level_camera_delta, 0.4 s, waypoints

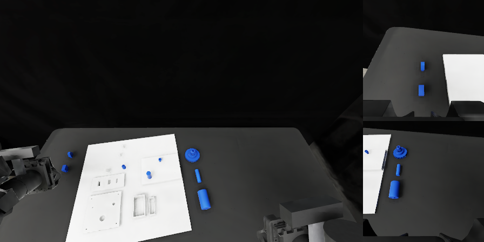R 218 456 41, -12 72 68, 99 1 17, 49. L -434 562 215, -12 65 75, 99 -1 16, 27. Camera 621, 1 76 65, 100 -2 0

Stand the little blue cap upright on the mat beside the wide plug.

R500500500500500500499 L501487492500499500501
